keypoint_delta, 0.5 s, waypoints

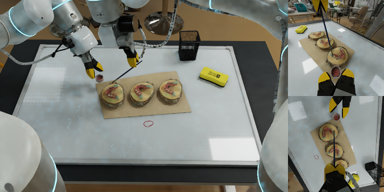R -30 665 696, 20 98 -5, 23 0 97, 3. L -175 764 741, 50 77 -40, -63 0 -78, 30. Camera 838, 0 77 64, 100 0 0

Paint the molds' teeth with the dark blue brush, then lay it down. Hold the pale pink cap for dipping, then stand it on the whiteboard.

R505515486503500509498500501 L500500500519500524481500476
